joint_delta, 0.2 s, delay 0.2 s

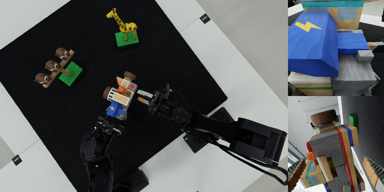R joints 37 89 17 66 6 104, 328 -57 181, 87 49 -10, -20 16 -97, 90. L joints -15 82 33 27 40 16, 334 59 174, 50 -81 -31, -85 -52 -1, 62. Camera 294 -49 833, 5 -3 -100, -57 -82 0

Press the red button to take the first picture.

R499495502507499505499 L499500499499501499479
